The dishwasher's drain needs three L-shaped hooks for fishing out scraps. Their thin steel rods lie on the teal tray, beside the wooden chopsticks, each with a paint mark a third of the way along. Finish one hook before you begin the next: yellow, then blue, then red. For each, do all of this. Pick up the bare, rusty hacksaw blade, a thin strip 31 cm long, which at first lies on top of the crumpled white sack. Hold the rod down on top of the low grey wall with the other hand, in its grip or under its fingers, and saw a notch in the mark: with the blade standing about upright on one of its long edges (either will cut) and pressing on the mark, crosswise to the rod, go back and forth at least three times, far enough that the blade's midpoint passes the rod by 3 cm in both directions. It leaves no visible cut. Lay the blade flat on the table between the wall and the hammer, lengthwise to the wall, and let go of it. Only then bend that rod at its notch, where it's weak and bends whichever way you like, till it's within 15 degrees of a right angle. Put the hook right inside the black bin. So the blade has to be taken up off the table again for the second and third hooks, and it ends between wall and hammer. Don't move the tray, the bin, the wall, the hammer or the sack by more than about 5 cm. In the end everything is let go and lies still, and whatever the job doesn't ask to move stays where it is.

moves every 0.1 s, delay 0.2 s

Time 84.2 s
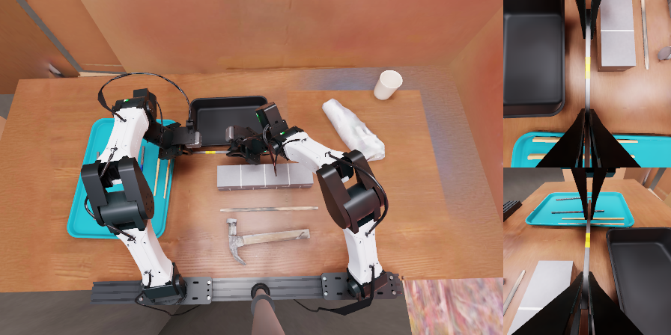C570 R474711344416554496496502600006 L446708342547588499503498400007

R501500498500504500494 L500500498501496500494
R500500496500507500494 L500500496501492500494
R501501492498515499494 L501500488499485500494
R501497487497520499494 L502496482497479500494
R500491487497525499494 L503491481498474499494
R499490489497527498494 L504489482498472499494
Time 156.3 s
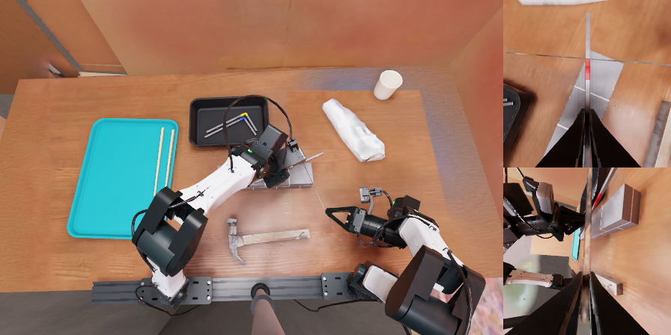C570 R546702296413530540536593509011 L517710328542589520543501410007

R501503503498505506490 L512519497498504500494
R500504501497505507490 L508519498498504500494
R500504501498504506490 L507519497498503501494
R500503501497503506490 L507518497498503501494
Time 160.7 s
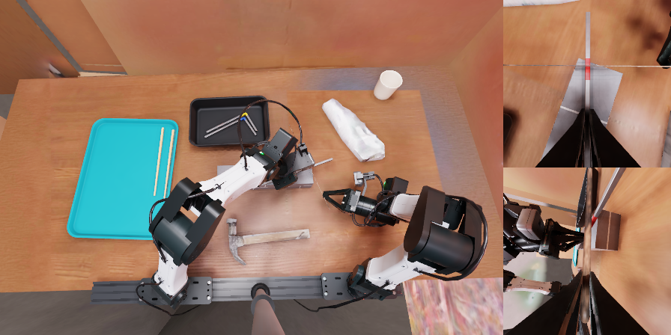C570 R547714314410523536528596510011 L524717328544588517537500407007

R494512516494494494490 L498504498
R497511502494498494490 L498504498
R501510489495501494490 L498504498
R504510472493505494490 L498504498
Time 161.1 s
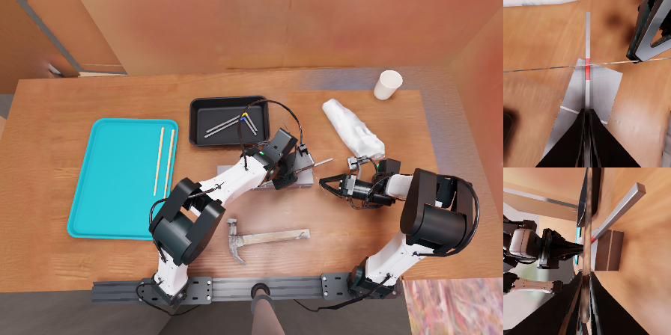C570 R545714322407522529526596510011 L524717328544588517537500407007

R506509459493509495490 L498504498
R507509460493509494490 L498504498
R505510460493510494490 L498504498
R502510458494510494490 L498504498
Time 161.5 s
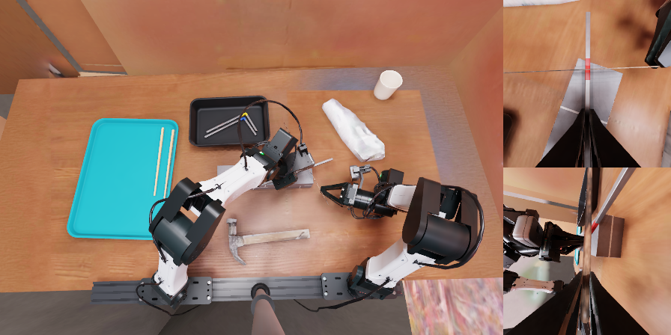C570 R546714314409522534526596507011 L524717328544588517537500407007

R500510459493509495490 L498504498
R500510469494506495490 L498504498
R499511476494504494490 L498504498
R500511491495500494490 L497504498
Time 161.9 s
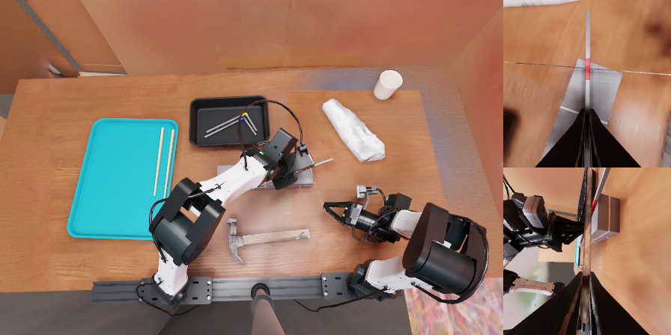C570 R547713302413522545526596503011 L524717328544588517537500407007

R501511504494496494490 L497504499
R501512521494492495490 L498504498
R501512534495489494490 L498504498
R499512535494489495490 L497504498
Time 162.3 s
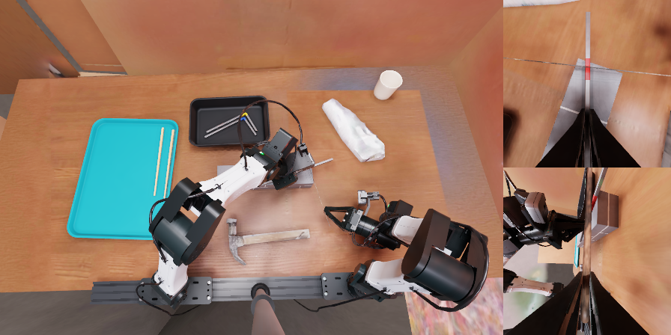C570 R547713301414522546527596504011 L524717328544588517537500407007

R496512536494489495490 L497504498
R493512537494489495490 L498504498
R492511533494489494490 L498504498
R493511524493492494490 L498504498
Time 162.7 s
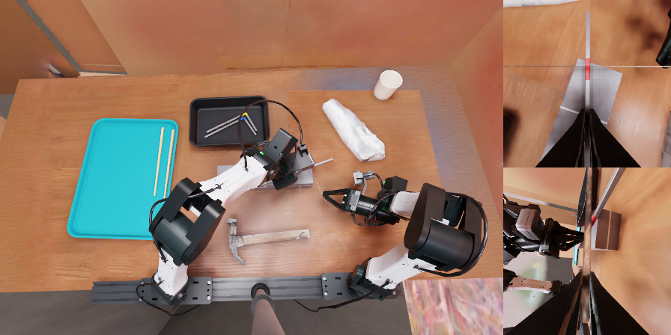C570 R547714314409523535528596510011 L524717328544588517537500407007

R494512516495493494490 L497504498
R497511501494497494490 L498504498
R501510489495501494490 L498504498
R504509472494505494490 L498504498
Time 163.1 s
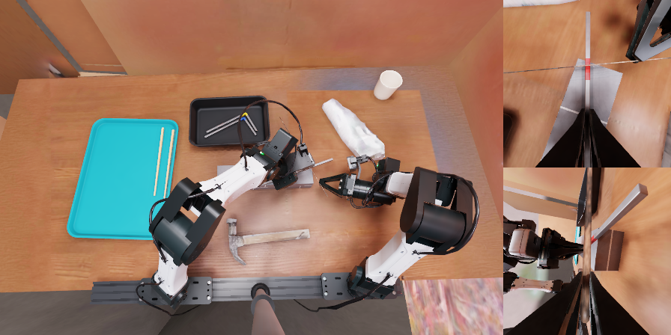C570 R545714322407523528527596510011 L524717328544588517537500407007

R505509458492509495490 L498504498
R507509460492509495490 L497504498
R504509460492509495490 L497504498
R502509458493510495490 L497504498
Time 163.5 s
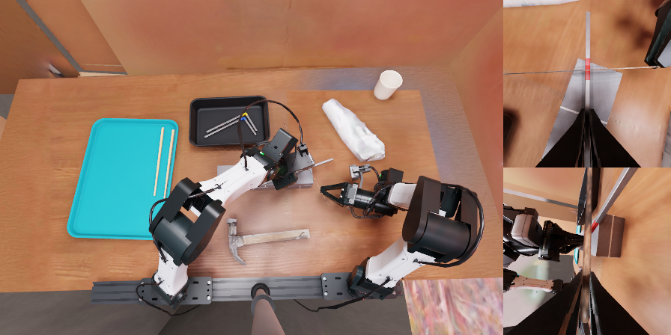C570 R546714314408522533526596508011 L524717328544588517537500407007

R500509458493509494490 L497504498
R500510468494506494490 L497504498
R500511476495504494490 L497504498
R500511491495499494490 L497504498
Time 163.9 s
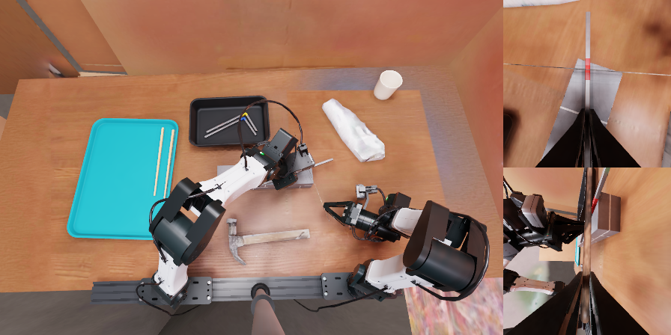C570 R547713302413522543526596503011 L524717328544588517536500407007

R501511504495496495490 L497504498
R501511521494492495490 L497504498
R500512534494489494490 L497504498
R499512535494489494490 L497504499
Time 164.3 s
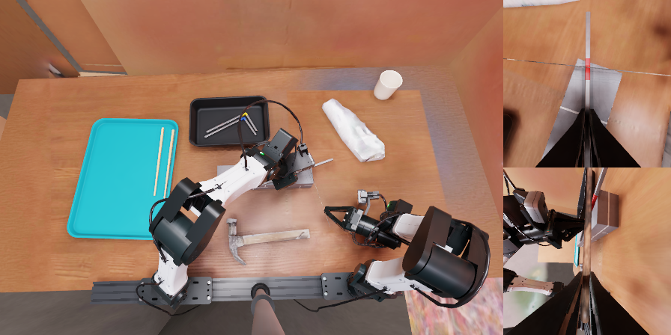C570 R547713301413523545527596504011 L524717328544588517536500407007

R496512535493489495490 L497504499
R493512537493488495490 L497504498
R492512533494489495490 L497504498
R493512524495491494490 L497504498
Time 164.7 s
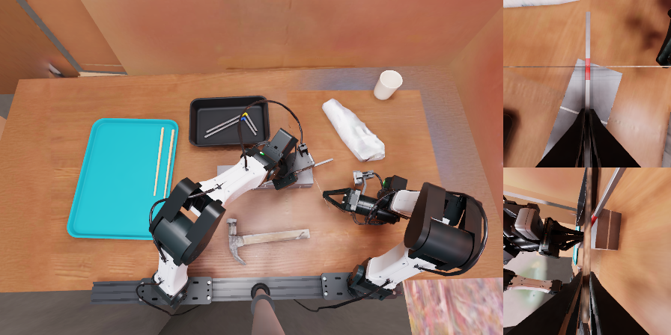C570 R547714314409523534528596509011 L524717328544588517536500407007

R493512515495493494490 L497504498
R497511500495497494490 L497504498
R501510488495500494490 L497504498
R504509471494505494490 L497504498
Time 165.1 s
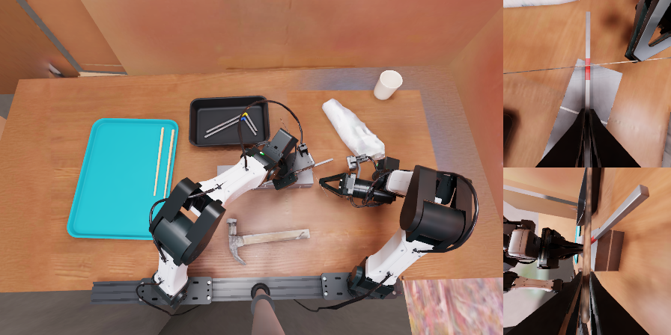C570 R545714322406523527526596510011 L524717328544588517536500407007

R505509458493508494490 L497504498
R506508459493509494490 L497504498
R505508460493509495490 L497504499
R503509458493509495490 L497504499
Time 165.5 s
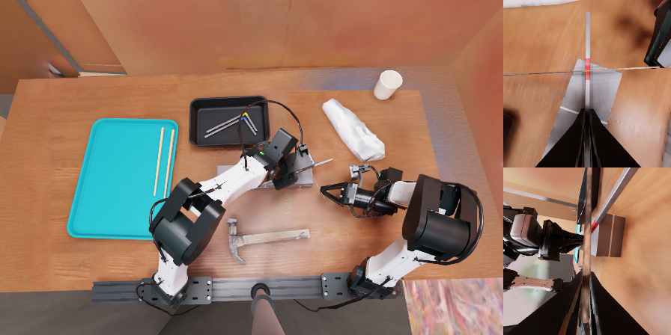C570 R546714314408523532527596508011 L524717328544588517536500407007

R501509459493509495490 L497504498
R499510468494506494490 L497504499
R498510475494503495490 L497504499
R500510491494499495490 L497504499
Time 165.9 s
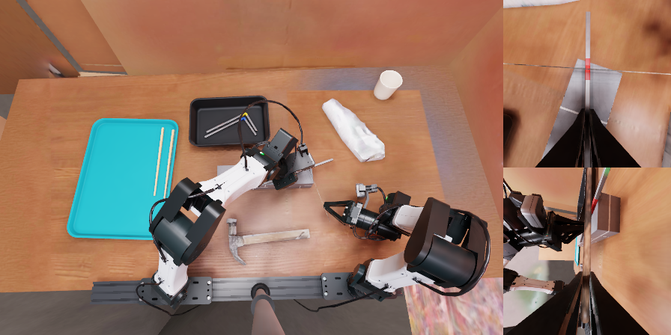C570 R547713302412523542527596504011 L524717328544588517536500407007

R501511503495496495490 L497504499
R501512519495492494490 L497504499
R500512533495489494490 L497504499
R499511535494488494490 L497504499
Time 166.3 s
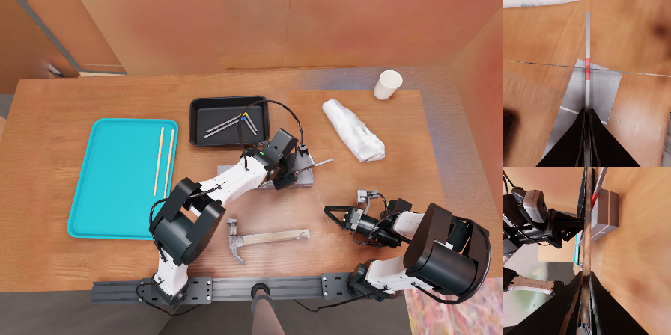C570 R547713301413523544527596504011 L524717328544588517536500407007

R496511536493488495490 L497504498
R493512537494488495490 L497504499
R492512533494489495490 L497504499
R492511523494491495490 L497504499
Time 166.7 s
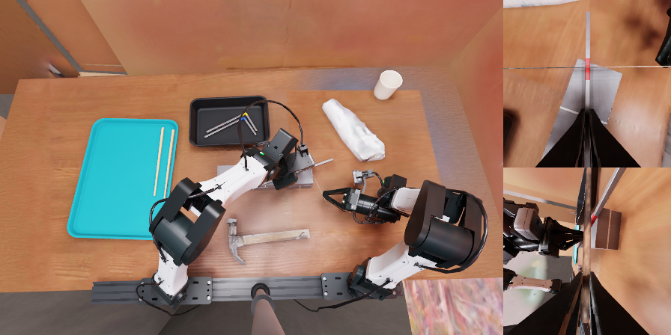C570 R547714314409524533528595509011 L524717328544588517536500407007

R493511515495493495490 L497504498
R497510500495497494490 L497504499
R501509487494500494490 L497504499
R504509471493504495490 L497504498
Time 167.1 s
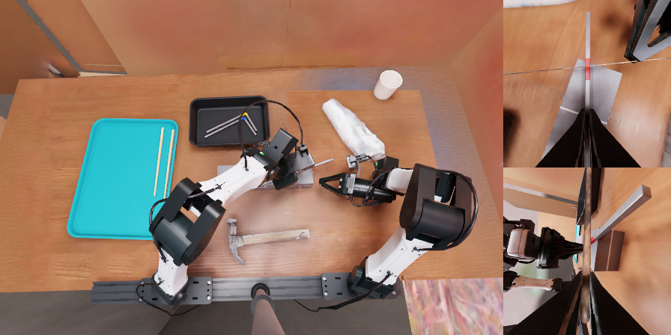C570 R545714322406523526527596511011 L524717328544588517536500407007

R506508458493508495490 L497504499
R507509459494508494490 L497504499
R504509459494508494490 L497504499
R502509457494509494490 L497504499
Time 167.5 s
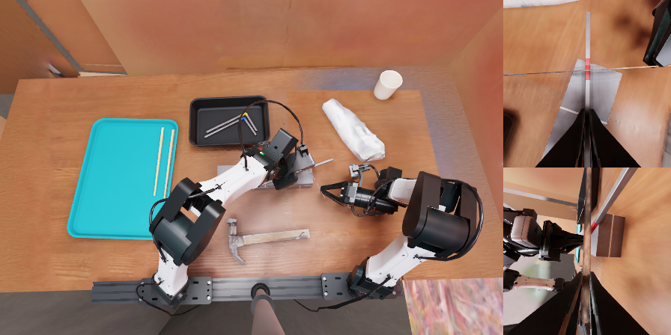C570 R546714314408522531525596507011 L524717328544588517536500407007

R500509458494508494490 L497504499
R499509467494505494490 L497504499
R499510475495503494490 L497504499
R501498488499501495490 L497504499
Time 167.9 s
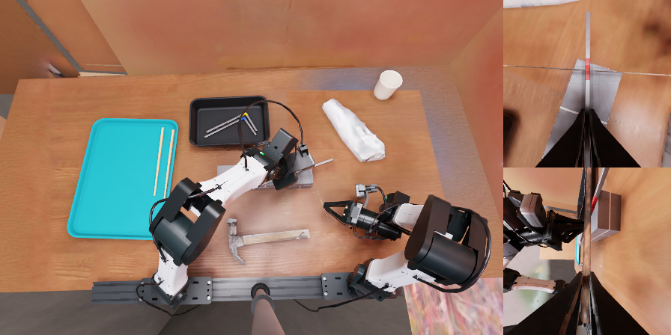C570 R547713302412523541526596503011 L524717328544588517536501407007

R502488498502500496490 L497504499
R503483505505499496490 L497504499
R504487508506500497490 L497504499
R504475507505500498490 L500491503501499499494
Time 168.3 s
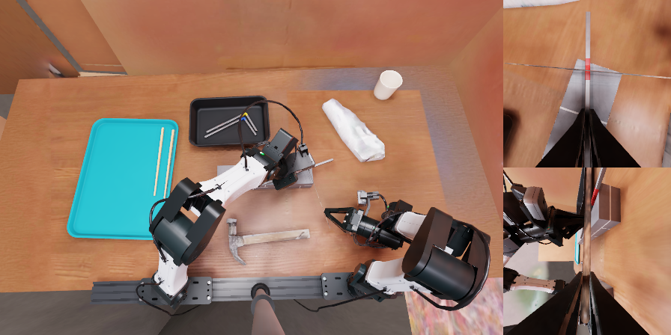C570 R547712298413524543528596502011 L524717328544588517536501407007

R502461504503500499490 L504479507503499497494
R503466506506500497490 L504479506503499497494
R504481508507500496490 L504479506503499497494
R503492505503500499490 L504479507503499497494
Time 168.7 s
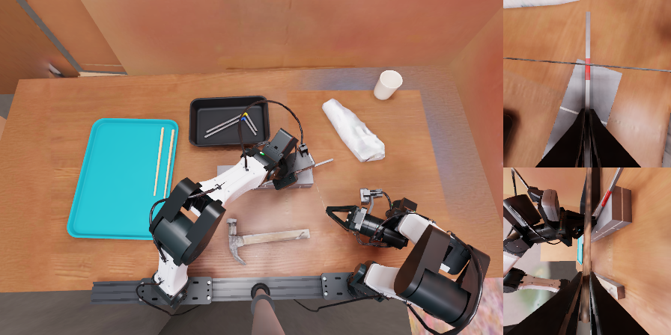C570 R547704299413524543528596502011 L524717328544588517536501407007

R502494504 L504479507503499497494
R502494504 L504479507503499497494
R502494505 L504479507504499497494
R502495504 L504480508504499496494
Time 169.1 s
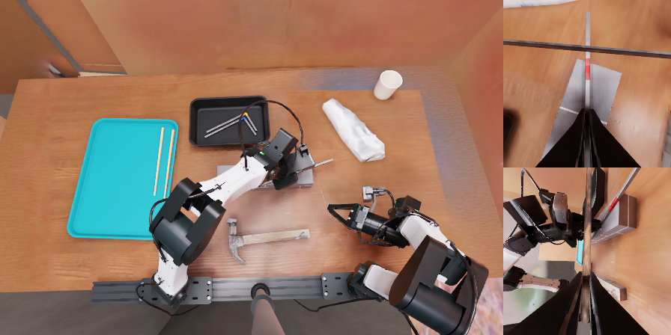C570 R547702299414524544529595505011 L524717328544588517536500407007

R501497502 L504481508504499496494
R500498501 L504481508504499496494
L504482507504499496494
L505483508504499496494
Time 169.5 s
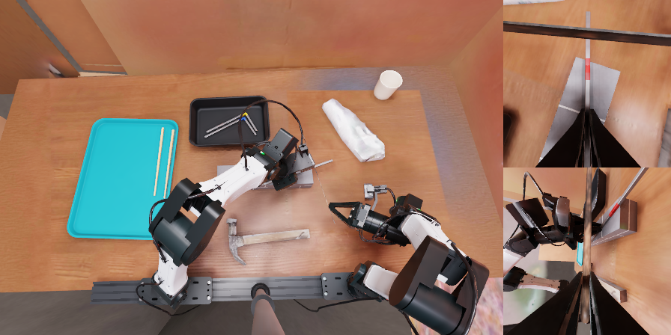C570 R548701300414524544530595506011 L523717327543589516536500407007

L504485508504499496494
L504488507503499497494
L503493505
L502497503
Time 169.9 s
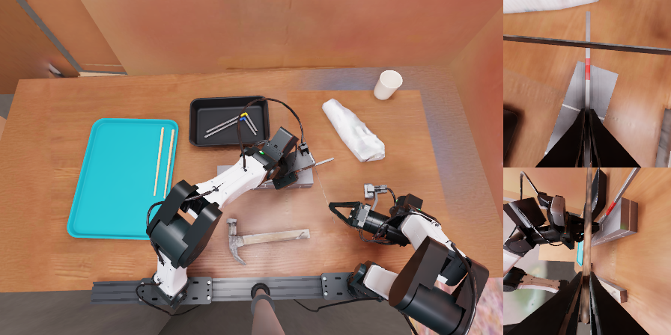C570 R548701300414524544530595507011 L524714328544588518536501407007

L501499502
hold
hold
hold
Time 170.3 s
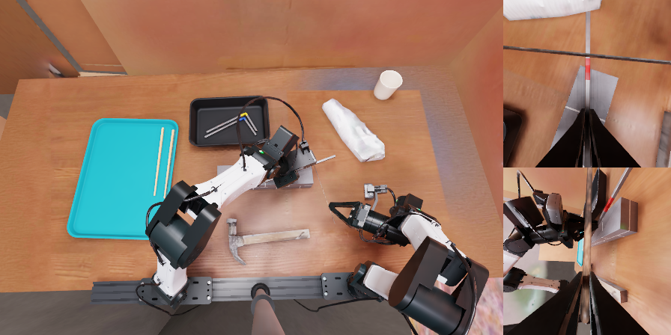C570 R548701300414524545529595506011 L524713329545587519537502407007

R500497500501498498490 L494495501500501500494
R500495500503495496490 L487491502500502500494
R501494500506492493490 L474488504500504500494
R502496500509489490490 L463487506499506500494
R501498500510487488490 L459490505499508500494
R501501500512486487490 L458497501498510501494
